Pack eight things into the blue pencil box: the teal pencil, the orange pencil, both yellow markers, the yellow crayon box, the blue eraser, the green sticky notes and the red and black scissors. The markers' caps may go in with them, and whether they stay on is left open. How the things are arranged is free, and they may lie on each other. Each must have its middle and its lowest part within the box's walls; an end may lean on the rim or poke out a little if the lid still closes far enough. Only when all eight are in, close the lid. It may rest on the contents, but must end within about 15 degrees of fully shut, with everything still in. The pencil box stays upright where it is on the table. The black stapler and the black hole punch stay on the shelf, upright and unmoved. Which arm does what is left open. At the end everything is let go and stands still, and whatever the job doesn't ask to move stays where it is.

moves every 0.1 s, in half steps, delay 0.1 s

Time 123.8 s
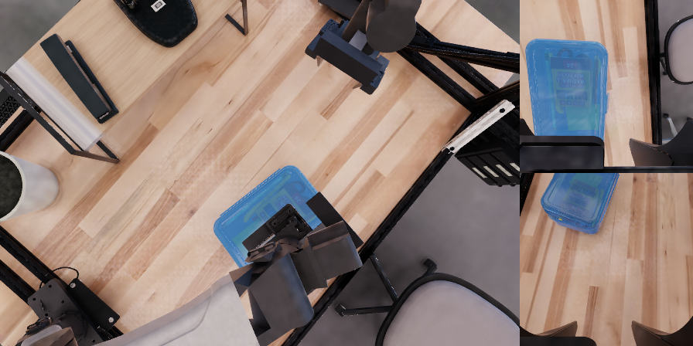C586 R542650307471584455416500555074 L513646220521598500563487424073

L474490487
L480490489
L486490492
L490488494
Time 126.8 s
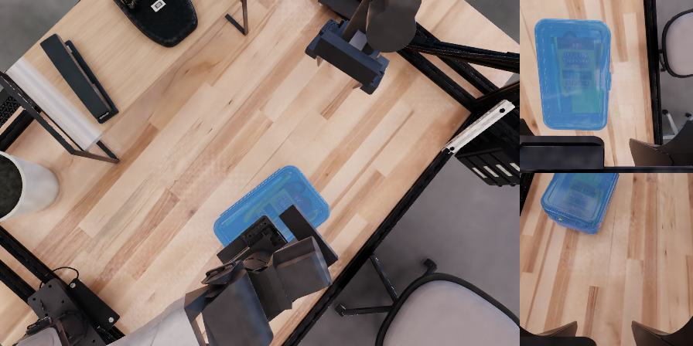C586 R542650307471584455416500555074 L505643217522598499562486423073

hold
hold
hold
hold
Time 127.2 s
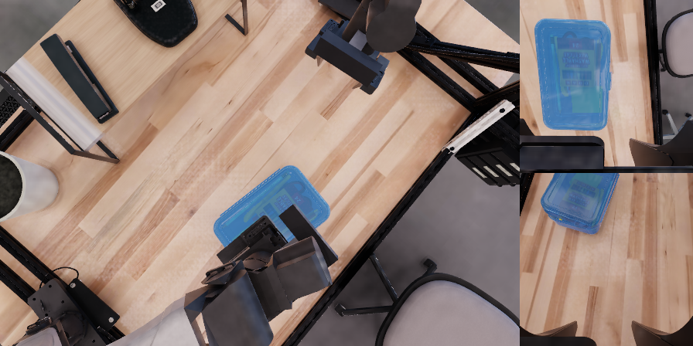C586 R542650307471584455416500555074 L505643217522598499562486423073

done
